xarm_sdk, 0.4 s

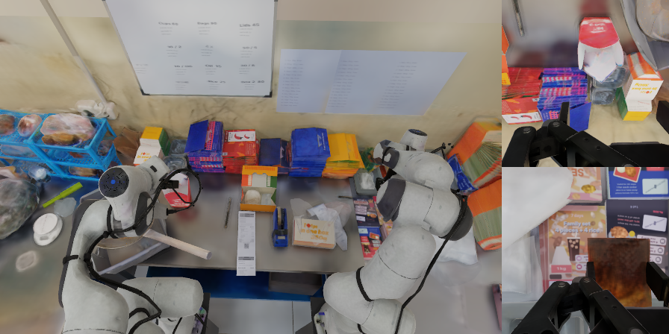R 504 -569 97, -29 4 -96, 2 100 4, 55. L 352 364 398, 51 3 -86, -1 100 3, 88. Camera -141 23 1230, 57 3 -82, 4 -100 -1
right.set_servo_cartesian([504.5, -569.5, 97.3, 177.6, -17.0, 179.5])
right.set_gripper_position(531)
left.set_servo_cartesian([352.0, 363.6, 397.9, 178.2, 30.5, 179.6])
left.set_gripper_position(850)

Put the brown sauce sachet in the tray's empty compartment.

right.set_servo_cartesian([503.2, -584.6, 93.5, 179.6, -18.4, 180.2])
right.set_gripper_position(154)
